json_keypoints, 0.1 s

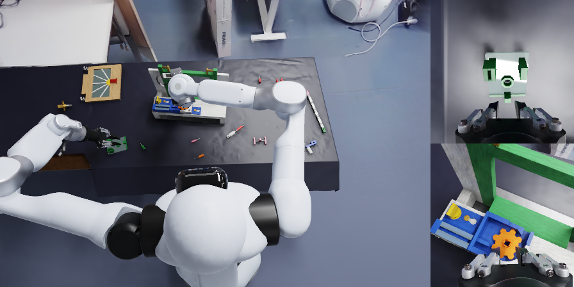R 550 84 139, 34 8 -94, 25 -97 1, 25. L 428 408 45, 9 -48 -87, 98 18 0, 27. Camera -28 -21 1167, 34 -2 -94, -9 -100 -1
{"right": {"points": [509.2, 74.9, 251.2, 544.8, 106.2, 138.7, 556.1, 62.6, 139.1]}, "left": {"points": [417.2, 465.3, 149.7, 451.4, 412.0, 45.1, 405.3, 403.4, 45.0]}}

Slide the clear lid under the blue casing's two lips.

{"right": {"points": [509.4, 74.9, 251.1, 544.9, 106.2, 138.5, 556.2, 62.5, 139.0]}, "left": {"points": [419.4, 460.5, 139.4, 453.7, 407.2, 34.8, 407.0, 398.5, 34.7]}}
